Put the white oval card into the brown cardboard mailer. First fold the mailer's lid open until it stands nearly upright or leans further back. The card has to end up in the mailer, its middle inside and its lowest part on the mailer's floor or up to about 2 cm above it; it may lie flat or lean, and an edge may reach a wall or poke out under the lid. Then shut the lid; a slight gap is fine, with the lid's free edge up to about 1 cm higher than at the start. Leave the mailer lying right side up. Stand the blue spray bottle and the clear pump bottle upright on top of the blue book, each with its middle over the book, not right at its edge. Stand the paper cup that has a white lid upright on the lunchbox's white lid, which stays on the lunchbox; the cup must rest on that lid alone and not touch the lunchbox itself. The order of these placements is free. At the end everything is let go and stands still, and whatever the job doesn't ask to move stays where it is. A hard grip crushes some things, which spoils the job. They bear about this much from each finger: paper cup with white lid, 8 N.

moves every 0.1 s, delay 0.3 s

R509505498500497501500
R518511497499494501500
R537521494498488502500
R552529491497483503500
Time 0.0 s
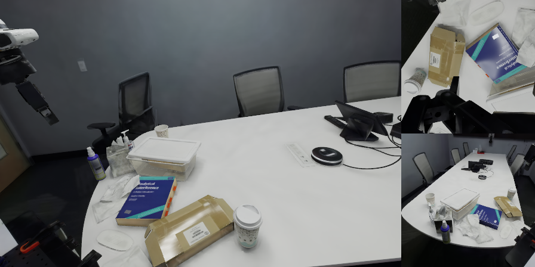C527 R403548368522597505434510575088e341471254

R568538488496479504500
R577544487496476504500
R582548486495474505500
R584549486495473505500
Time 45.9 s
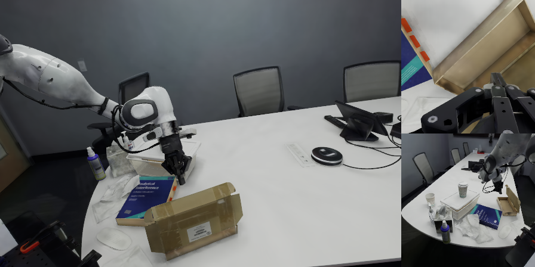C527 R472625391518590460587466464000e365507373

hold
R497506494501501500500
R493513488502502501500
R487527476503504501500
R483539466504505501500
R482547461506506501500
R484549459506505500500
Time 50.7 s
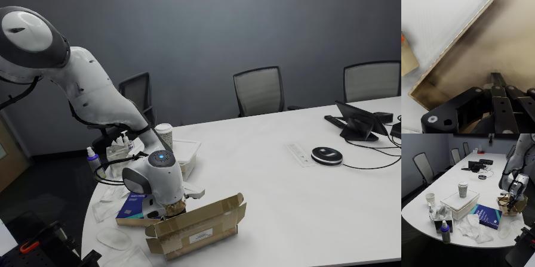C527 R468663363499600505587504450000e408503363

R493498492492500499500
R493494494485500496500
R493491495478500493500
R497489494475500491500
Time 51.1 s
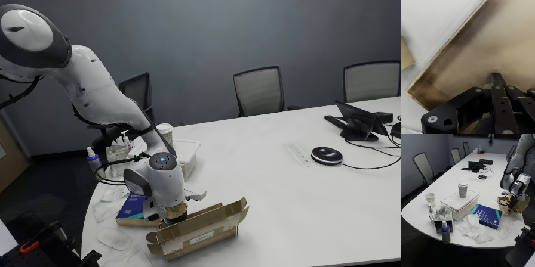C527 R468663362498600507587505450000e409503362

R499489492474500490500
R503491483477500491500
R508493474480501492500
R512494470486501494500
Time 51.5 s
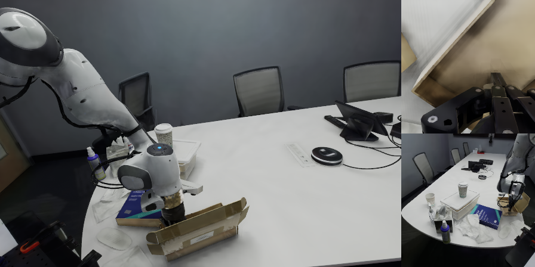C527 R467661362502600491587493451000e399505367

R514495469491502496500
R514494472494502498500
R513493475496502499500
R511493480
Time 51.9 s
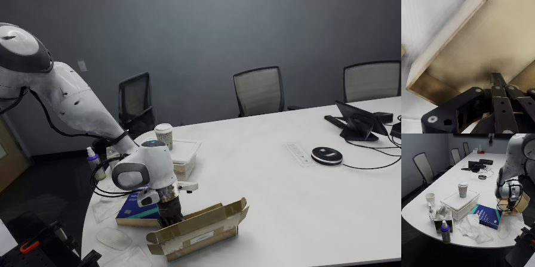C527 R467660357510596475587479454000e387511373

R510494482
R508494487
R507494492
R503487502500498500500
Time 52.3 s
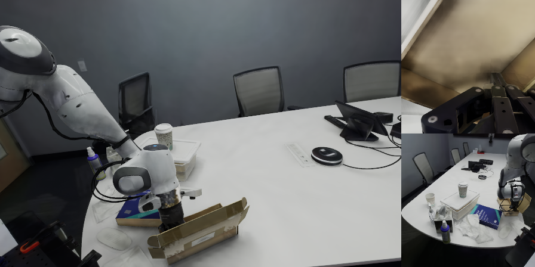C527 R469660350510595472585477453000e388512373

R500480511502498500500
R496468521504498501500
R492457529506498501500
R482447536507490503500
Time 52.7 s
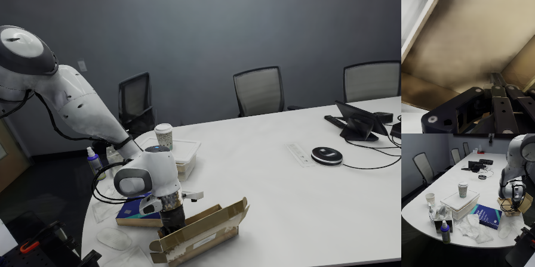C527 R470660348509595471585478452000e389512373

R473440539506482505500
R465437539506475506500
R461436538506472507500e473427462
R463442532506474507500e478434460
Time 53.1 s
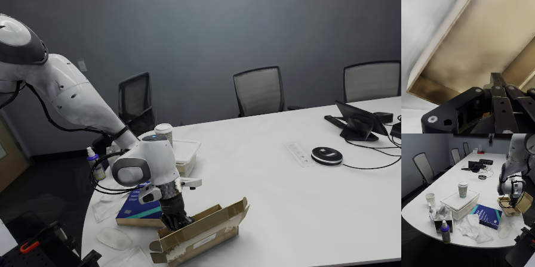C527 R470652357511597477587479455000e386504371

R467447526505477506500
R475458517504482504500
R480467510503487503500
R486479503501492502500
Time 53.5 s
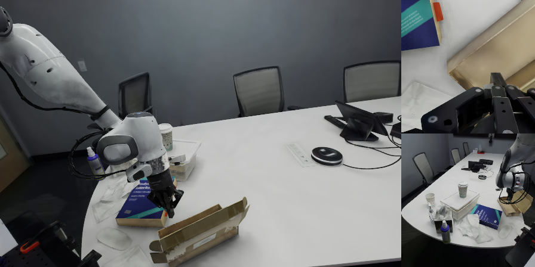C527 R462637370511598485597486478000e379489364

R491486499500495501500
R495490497500497501500
R496492497
R497492498
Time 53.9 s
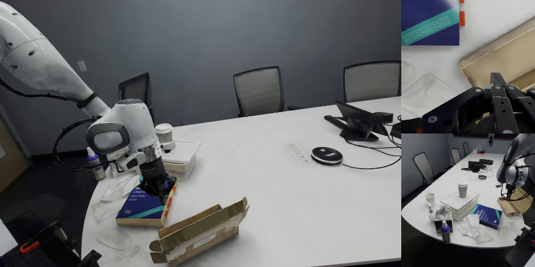C527 R457629374510599490599489490000e377481358

R497492499
R497492500
R497494500
R497497500
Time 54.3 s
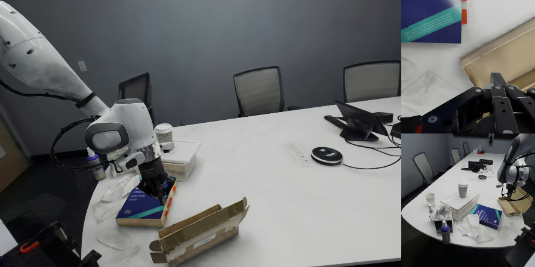C527 R457629373510599490599489491000e377480357

hold
hold
hold
hold
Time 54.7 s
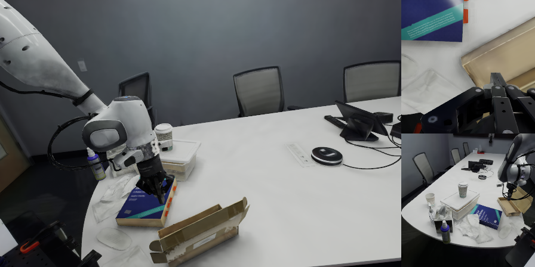C527 R456627373510599490599490492000e376478356

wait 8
R502501501
R502501501
R502501501
R502500501
R497498500500496500540
R491495499501492501540
R480491498503484503540
R469486497505478504540
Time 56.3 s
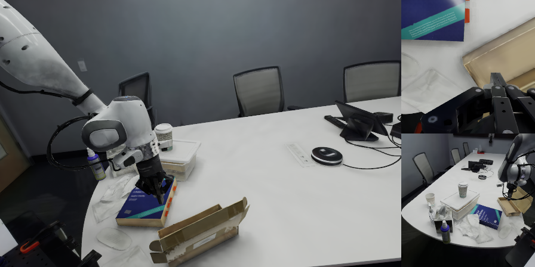C527 R456627373509599490599490492001e376478355

R456483496507471506540
R446481495509467507540
R439484494511464508532
R436487494511462509522
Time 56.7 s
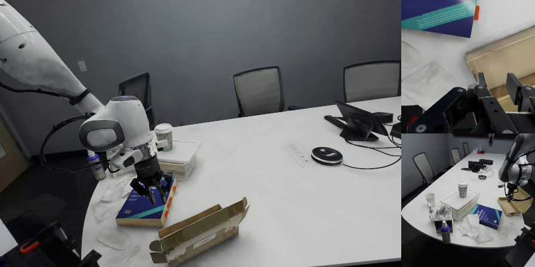C527 R453626373508599491600493506036e376476353

R438492493512462509513
R442496493512462508500
R446502492512463507500
R449506491511463507500
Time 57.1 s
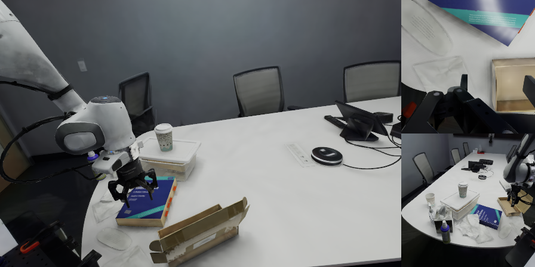C527 R436625371500600498591501541071e379467343

R454516490511463506500
R458524489510463505500
R467536490508468504500
R475548489505474503500
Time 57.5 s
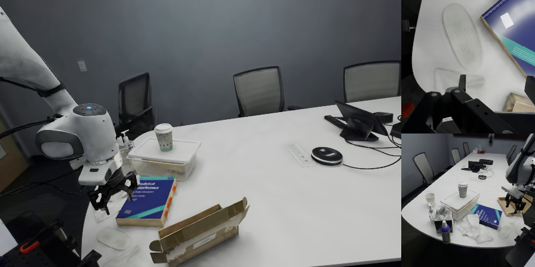C527 R419627370488599506569505572073e383464337

R485554493502483502500
R494556495500491501500e526546547
R499548496499496500500e523541539
R501539496
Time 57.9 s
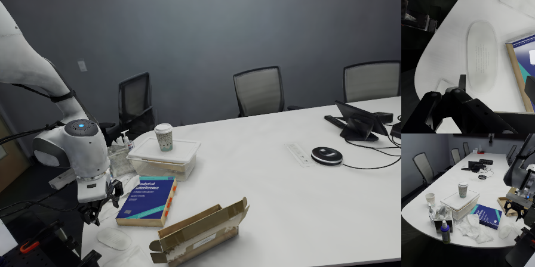C527 R408635368480597510544500590073e386468342

R503525496
R502514497
R500506497
R499502497
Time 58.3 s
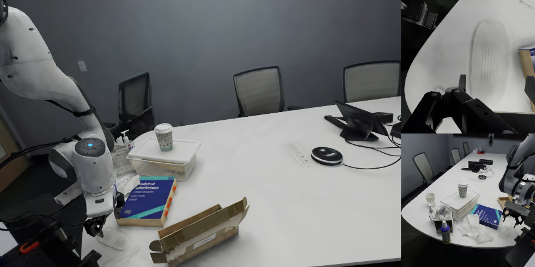C527 R407648368478597509539501592073e391478353

R499501495
R499501494
R500501494
R500501494
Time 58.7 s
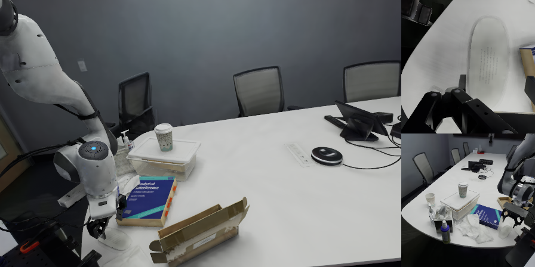C527 R407650368478597509539501592073e392481355

R501501494
R501500495
R500500497
R500499498
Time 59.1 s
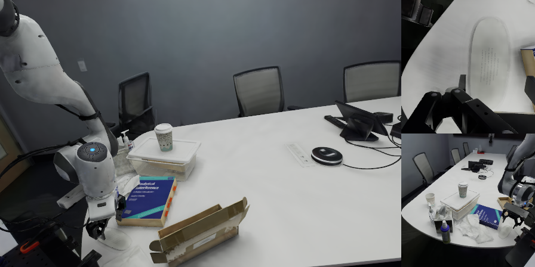C527 R407651368478597509539500592073e393481355

hold
hold
hold
hold
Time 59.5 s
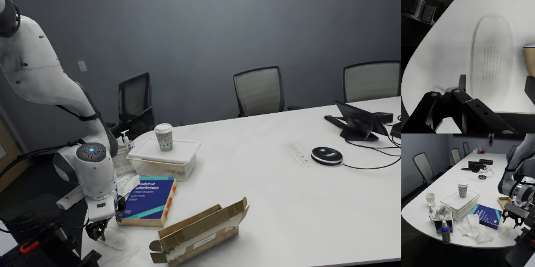C527 R407651367479597508539501592073e393481355

hold
R500508500
R500517500500502500500
R500527500
R500536502
R501536504
R501534506
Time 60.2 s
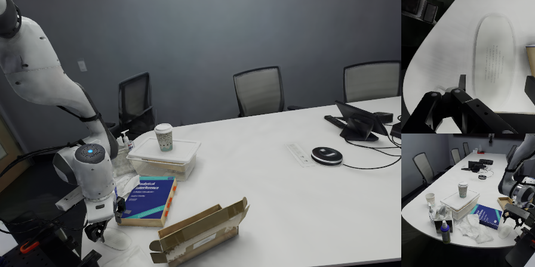C527 R407652366479597508540501592073e393483356

R501527507
R501522508
R501516508
R501513508
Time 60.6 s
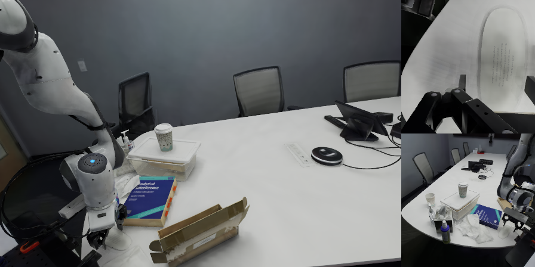C527 R407659365480598507541502591073e395489361

R501511508
R501511508
R501511507
R501511507
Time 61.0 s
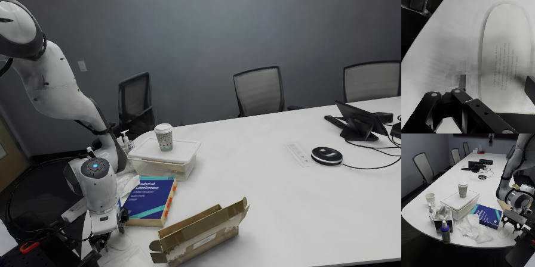C527 R407663365480598507541502591073e395493363

R501509506
R501508506
R501507506
R501506506
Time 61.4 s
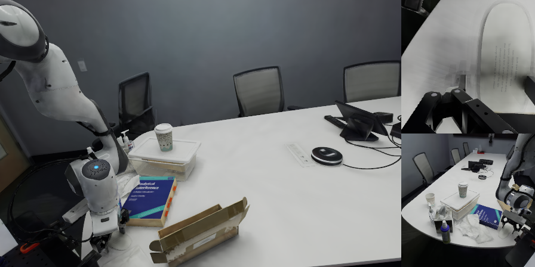C527 R407664365480598507541502591073e395494364

R501505506
R502505505
R502504503
R501502501
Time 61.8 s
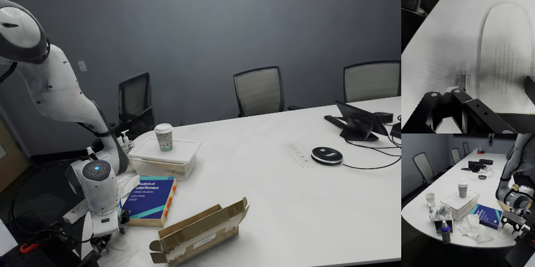C527 R407665366479598508541502591073e396495364

hold
hold
hold
R498501497
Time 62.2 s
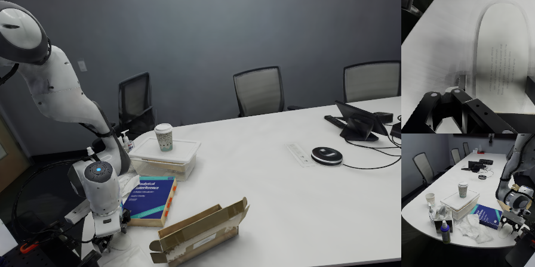C527 R407666367479597509541500591073e396496364

R496502495
R496503495499500501494
R497503495499500501494
R496502494499500501490
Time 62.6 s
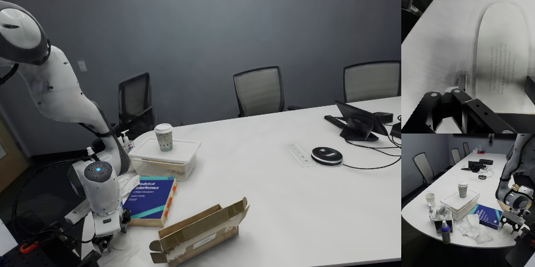C527 R407666367479597509541500591073e395496364

R496502494499500501495
R496502494499500501490
R496498495499500501495
R496498495499500501460
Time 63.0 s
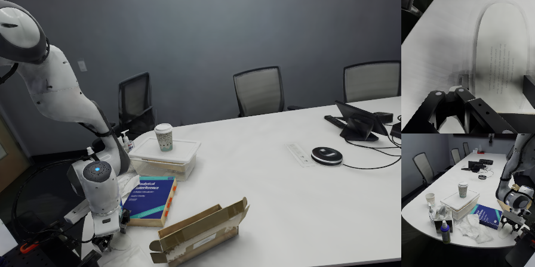C527 R407665367480598509541500591064e395495364

R495495495499500501460
R497493497499500501460
R498493499500500501460
R498487499
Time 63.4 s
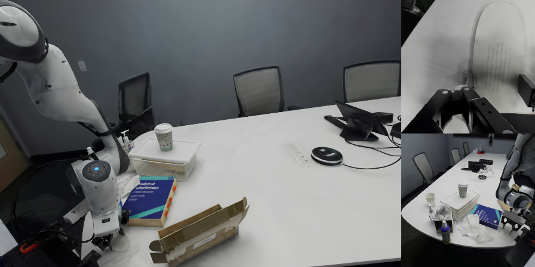C527 R407665366480598509541500591056e394495364

R498481499
R498472498
R498463497
R498454495
R498448494
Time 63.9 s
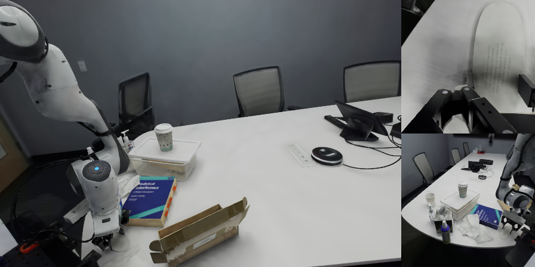C527 R407664367480598509540500592056e394494364

R498452494
R498457493
R498468493
R498478492
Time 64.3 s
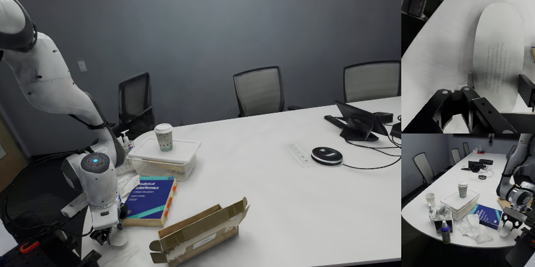C527 R407657367479597509540500592056e393488360

R498486492
R499491492
R500500500500500500490
R500500500
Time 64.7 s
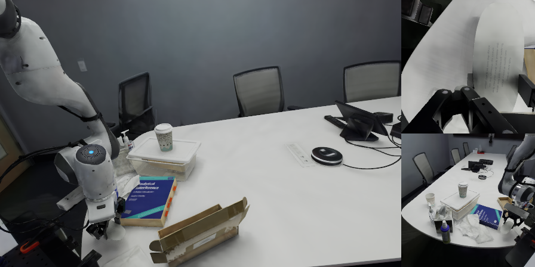C527 R407651367479597510540499592056e392482356

hold
hold
R500498500
R500497500
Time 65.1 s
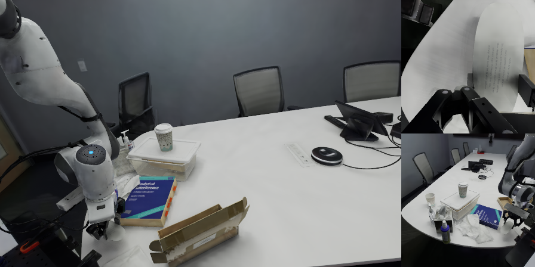C527 R407652367479597510540499592056e392482356

R500497500e499497497
R501496499e499497498
R502496499
R502496499
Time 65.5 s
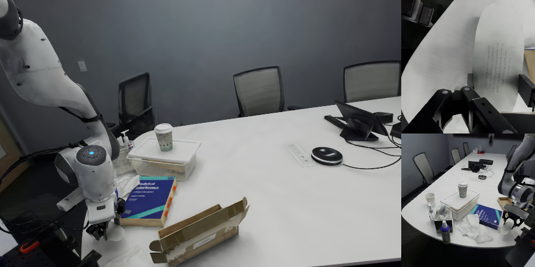C527 R407652367478597510540500592056e393483356

R502496499
R501496499
R501497499
R500497499
R500498498
R499498498
R498499498
R498500499
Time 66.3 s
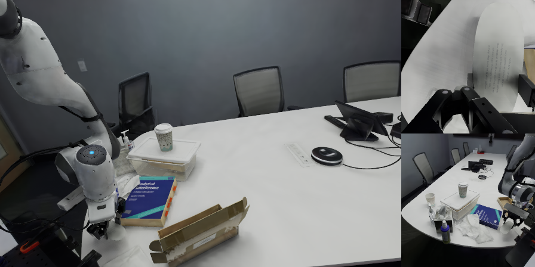C527 R407652368479597510540499592056e393482356

hold
hold
hold
hold
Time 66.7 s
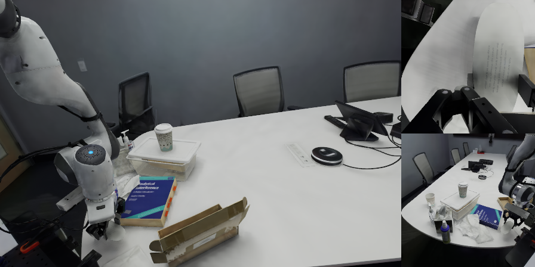C527 R407651367479597510540499592056e393482355

R509498501500497500490
R519497501500494500490
R539493501500487500490
R554490502500484501490
R570487504500481502490
R580485504500479502490
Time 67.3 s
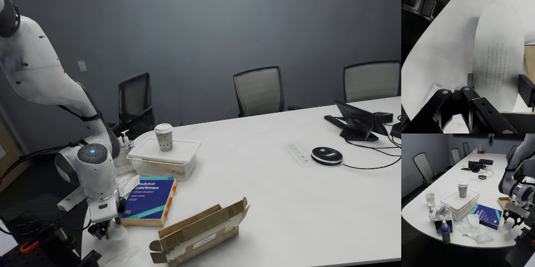C527 R410651367479597509535499594056e393481355

R586485503500477503490
R587486502500476503490
R588487501499475502490
R589491500498473502490
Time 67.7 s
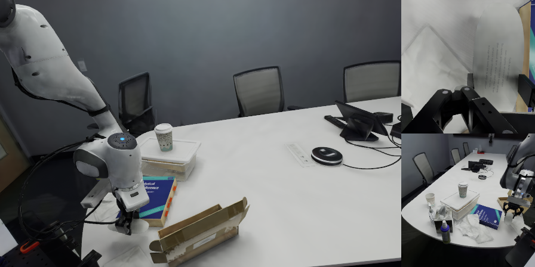C527 R430646367479598504512499599056e397480352

R586496498497472502490e536527503
R583500497497473502490e538532504
R571509495496475502490
R561516495496477502490
